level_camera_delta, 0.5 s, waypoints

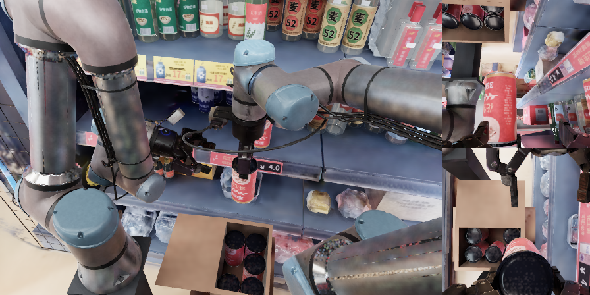R 62 546 527, 0 100 0, 17 0 99, 66. L -22 567 576, 94 34 -10, 11 0 99, 88. Camera 373, 0 67 74, 100 0 0

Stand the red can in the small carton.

R494533472500500500460 L488500506500499500499
